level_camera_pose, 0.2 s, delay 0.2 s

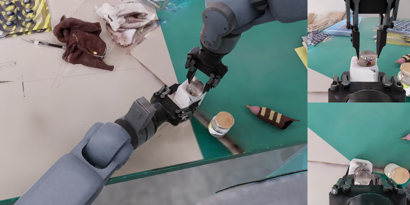R 196 749 444, 0 100 0, 79 0 -61, 39. L 190 797 450, 68 34 64, 69 0 -73, 58. Camera 852, 10 88 46, 99 -12 0
R549687361500600500579500439039 L547699362568534564569500427058

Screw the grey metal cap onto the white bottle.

R549687361500600500541500409035 L547699363568534565569500427017
